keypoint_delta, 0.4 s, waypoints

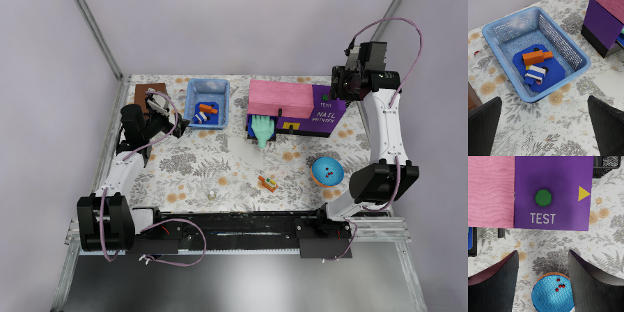R 368 646 584, 3 73 69, 100 -1 -3, 50. L -188 729 552, 54 21 82, 84 0 -55, 92. Camera 940, 2 88 47, 100 -2 0

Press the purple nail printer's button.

R504492484496475522505476522 L500500500500500500500500500
